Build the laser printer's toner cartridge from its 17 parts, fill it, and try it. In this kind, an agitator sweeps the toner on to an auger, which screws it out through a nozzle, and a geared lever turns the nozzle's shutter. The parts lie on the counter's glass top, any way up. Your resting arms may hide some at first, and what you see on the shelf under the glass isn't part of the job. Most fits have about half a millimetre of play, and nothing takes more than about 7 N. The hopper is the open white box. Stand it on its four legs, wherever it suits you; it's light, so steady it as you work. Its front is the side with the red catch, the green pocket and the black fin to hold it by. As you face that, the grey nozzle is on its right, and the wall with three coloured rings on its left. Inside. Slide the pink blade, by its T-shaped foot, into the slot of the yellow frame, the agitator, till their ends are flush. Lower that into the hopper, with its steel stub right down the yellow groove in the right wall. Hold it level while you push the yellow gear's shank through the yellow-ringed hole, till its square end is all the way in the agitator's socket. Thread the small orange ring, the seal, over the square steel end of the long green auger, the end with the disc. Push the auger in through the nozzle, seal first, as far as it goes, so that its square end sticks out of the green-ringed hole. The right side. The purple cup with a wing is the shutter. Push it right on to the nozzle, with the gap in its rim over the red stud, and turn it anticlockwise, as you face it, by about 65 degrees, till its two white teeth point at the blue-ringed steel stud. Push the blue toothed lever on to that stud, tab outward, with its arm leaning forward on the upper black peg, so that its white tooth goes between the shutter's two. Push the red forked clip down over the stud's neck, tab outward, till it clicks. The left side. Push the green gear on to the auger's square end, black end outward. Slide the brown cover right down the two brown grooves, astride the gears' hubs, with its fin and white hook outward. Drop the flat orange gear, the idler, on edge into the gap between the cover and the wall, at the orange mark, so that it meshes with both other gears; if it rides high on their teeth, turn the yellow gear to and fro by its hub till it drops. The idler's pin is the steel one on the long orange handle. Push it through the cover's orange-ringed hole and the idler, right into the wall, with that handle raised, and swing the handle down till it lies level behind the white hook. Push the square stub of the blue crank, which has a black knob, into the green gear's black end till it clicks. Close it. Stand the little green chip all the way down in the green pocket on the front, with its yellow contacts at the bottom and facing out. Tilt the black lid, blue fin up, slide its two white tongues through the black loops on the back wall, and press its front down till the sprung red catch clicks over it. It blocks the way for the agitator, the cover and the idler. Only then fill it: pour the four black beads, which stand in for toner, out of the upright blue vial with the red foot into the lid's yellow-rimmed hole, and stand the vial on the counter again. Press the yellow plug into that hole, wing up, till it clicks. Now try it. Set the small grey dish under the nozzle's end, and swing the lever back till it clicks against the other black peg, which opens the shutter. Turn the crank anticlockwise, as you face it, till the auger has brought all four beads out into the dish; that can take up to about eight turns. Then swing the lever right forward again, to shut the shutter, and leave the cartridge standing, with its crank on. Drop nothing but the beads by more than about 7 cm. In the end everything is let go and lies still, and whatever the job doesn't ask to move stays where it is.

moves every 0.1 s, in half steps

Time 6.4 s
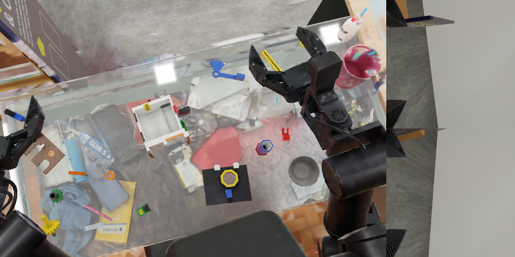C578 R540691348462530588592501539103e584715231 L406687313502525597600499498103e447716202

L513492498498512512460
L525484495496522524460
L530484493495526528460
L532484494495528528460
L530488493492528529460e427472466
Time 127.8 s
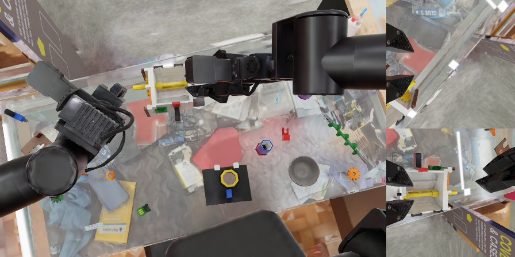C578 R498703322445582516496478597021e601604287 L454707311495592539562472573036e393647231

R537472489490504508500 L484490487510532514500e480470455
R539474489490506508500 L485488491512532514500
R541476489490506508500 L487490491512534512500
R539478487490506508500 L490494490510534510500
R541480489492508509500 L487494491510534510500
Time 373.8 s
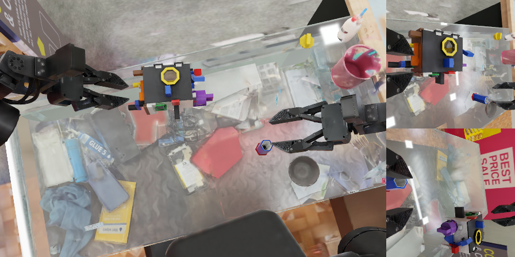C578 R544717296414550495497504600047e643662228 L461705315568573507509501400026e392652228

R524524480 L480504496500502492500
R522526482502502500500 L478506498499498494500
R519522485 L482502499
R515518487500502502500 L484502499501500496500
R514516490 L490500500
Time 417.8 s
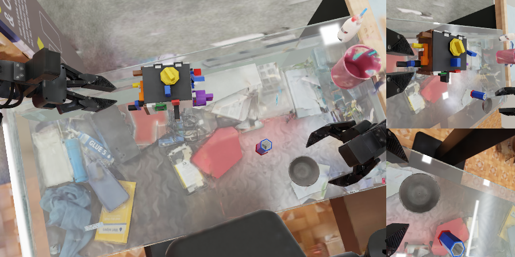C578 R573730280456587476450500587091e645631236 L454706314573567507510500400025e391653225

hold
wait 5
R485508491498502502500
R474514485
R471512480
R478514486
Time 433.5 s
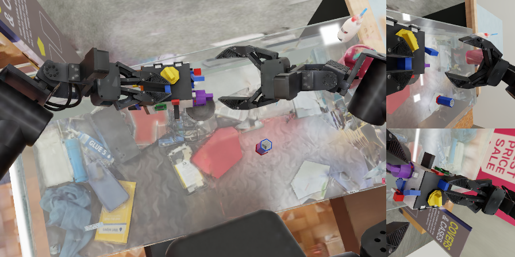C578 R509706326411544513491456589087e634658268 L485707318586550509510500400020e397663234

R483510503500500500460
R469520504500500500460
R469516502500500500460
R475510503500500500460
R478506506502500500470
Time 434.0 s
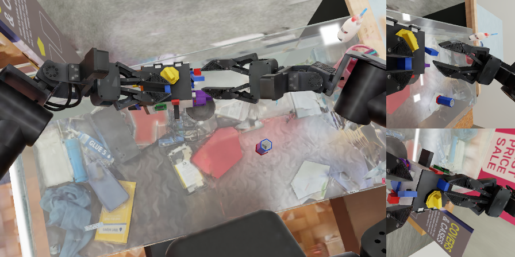C578 R503710326411545513491456590033e630662271 L485707318586550509510500400020e397663234

R481506504502500500481
R489502504502498500493
R491500502
R489502504
R485504503
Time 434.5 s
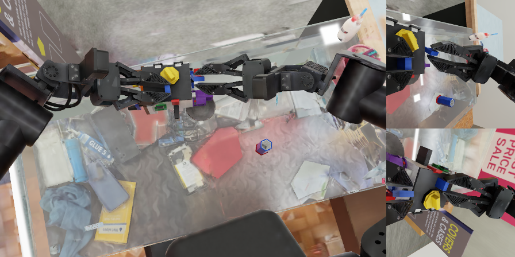C578 R500712327411544513491456589020e628665272 L485707318586550509510500400020e397663234

R485504503
R489502504
R495498503
hold
hold
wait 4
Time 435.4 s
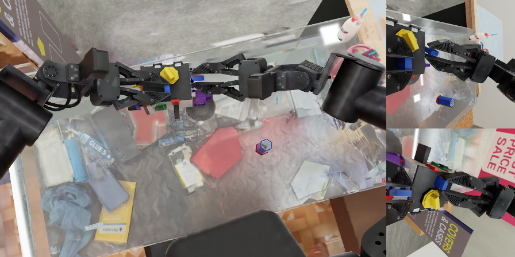C578 R499712327411544513491456589020e627666273 L485707318586550509510500400020e397663233

R498500500500500500480
R498500500500500500480
R498500498500500500488
R498500498500500500492
R500500498500500500492
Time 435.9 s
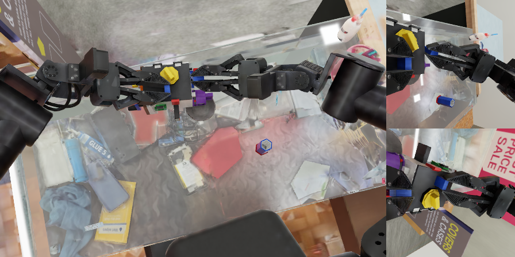C578 R499712328411544513491455589010e627666274 L485707318586550509510500400020e397663233

R500500498500500500491
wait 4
R499496506482500499491
R497492514466500496491
R496492522464500495491
R496494522464500497491
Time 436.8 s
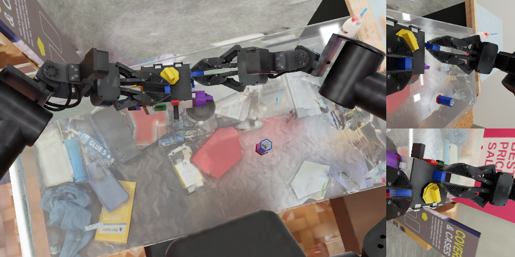C578 R498711330413548503490477597010e623666277 L485707318586550508510500400020e397663233

R496496524462500497491
R496496524462500495491
R496498524462500495491
R496500524462500497491
R496502524462500497491
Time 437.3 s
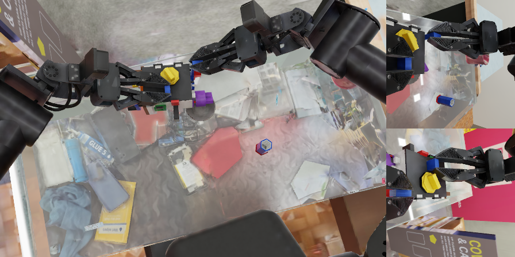C578 R498711335414549485490512599010e614667285 L485707318586550508510500400020e397663233

R496502524462500495491
R496504522466500496491
R494504519472502497491e455510522
R495504515476502497491
R495504515476502499491
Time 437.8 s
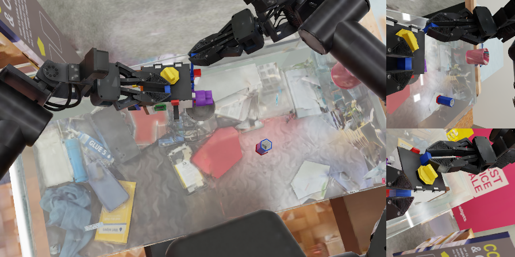C578 R497712339416546472491539592010e603669292 L485707318586550509510500400020e397663233

R497506516476500497491
R497506516474500497491
R496504509484500499491
R497502506
L501502496
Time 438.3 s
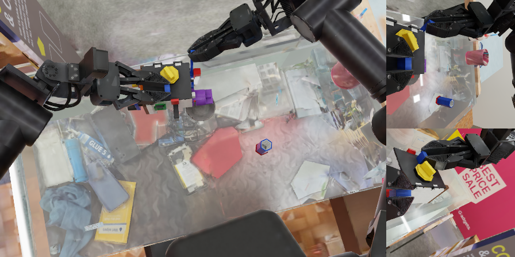C578 R497712341417543465490551585010e596668295 L485707319586550509510501401020e397663234

L501502496
L500502498
hold
L501502496
L501502496
L501502496
L503502496
L503502496
L501502496
L501502496
L501502496
L503502496500500500514
L503502496500500500508
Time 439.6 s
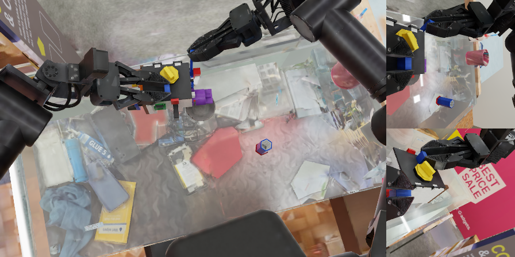C578 R497712341416542465490551585010e596668295 L485707319586550509510501401023e397663233

L500502498500500500506
hold
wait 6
L476484497
L452472495
L432478495496490509500
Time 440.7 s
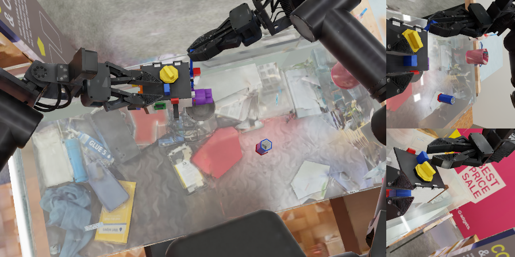C578 R497712341416542465491551585010e596668295 L479705317585551510511500401027e395661231

L425490496493480517500
L448490496496484511500
L454508495499492506500
L449532492497494506500
L445540492495494505500
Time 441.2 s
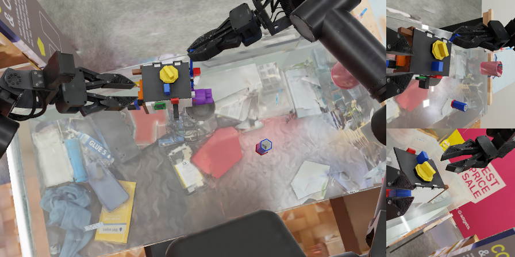C578 R497712341416542465491551585010e596668295 L465708316580558516522498402027e392658224

L457550492496502497500
L465560493498508491500
L471570492496508491500e517546509
L483546495497506495500e513536507
L489536496497504495500
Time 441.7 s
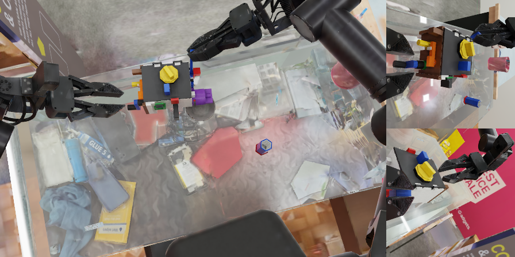C578 R497712341416542465491551585010e596668295 L457719315583554511516496401027e394664224

L489530496499504494500
L489532496499504496500
L491528496499504496500
L492522499
L494520499498502498500
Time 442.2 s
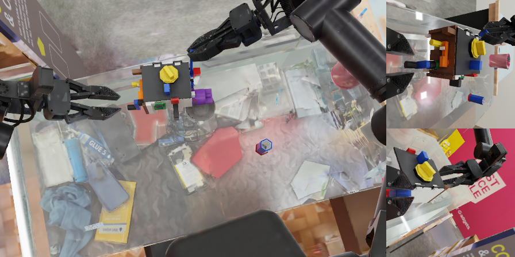C578 R497712341416542465491551585010e596668295 L454725314586551509513495401027e396668226

L496516497500504498500
L496516497
L496516497498502498500
L496514497
L498510498
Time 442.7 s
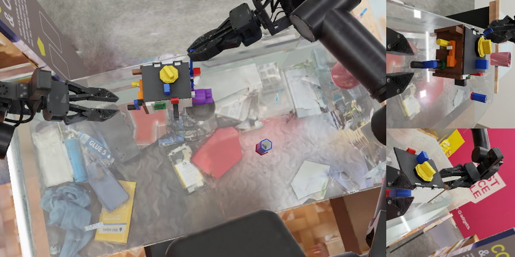C578 R497712341416542465491551585010e596668295 L452728314586550508512495401027e398671228

L500504498
hold
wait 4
L514508501494504497500
L524516501491506494500
L528514503491506494500
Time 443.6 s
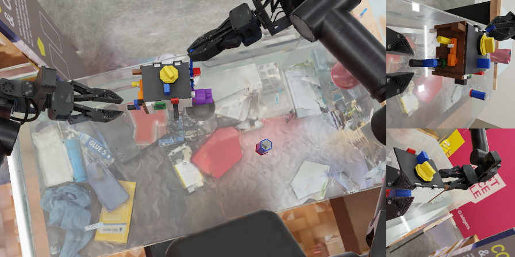C578 R497712341416542465491551585010e596668295 L455731314588548503508490401027e400672230

L522512504494502497500
L518508503
L514506503
L508504500
L510506500
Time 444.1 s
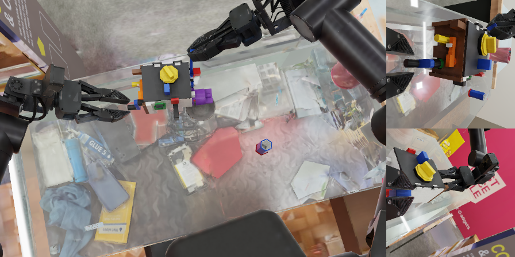C578 R497712341416542465491551585010e596668295 L459732314588547501508489401027e401674232

L512508500
L514508501
L510506500
L506504501
hold
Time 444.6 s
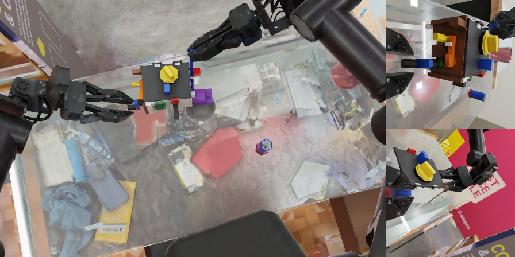C578 R497712341416542465491551585010e596668295 L461734314588547501507489401027e402675233

hold
hold
hold
L500500500500500500472
L500500500500500500472
L500500500500500500482
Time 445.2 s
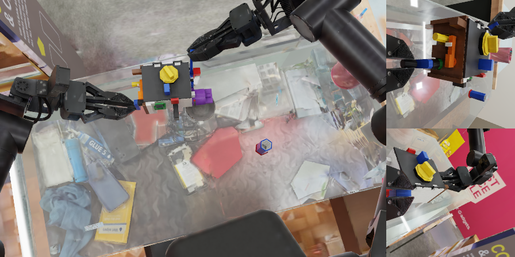C578 R497712341416542465491551585010e596668295 L461734314588547501508489401013e401674232

L500500500500500500487
L500500500500500500487
L500500500500500500487
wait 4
L501494484500498502490
L504488466499494504490
L505474462
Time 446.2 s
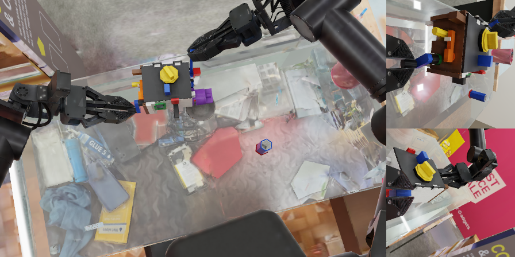C578 R497712341416542465491551585010e596668295 L461732311587549504511488401013e398672228

L502464468
L501456486
L500452498
L499454514
L497456526
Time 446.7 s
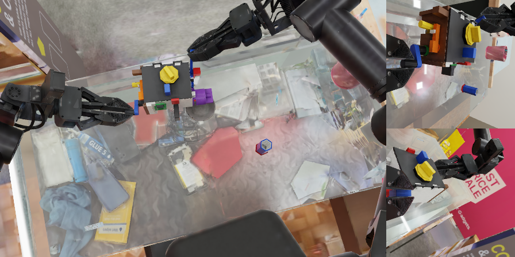C578 R497712341416542465491551585010e596668295 L461723309587549503510488401013e395668225

L497468538
L497478546
L497496546
L498508542
L500522535
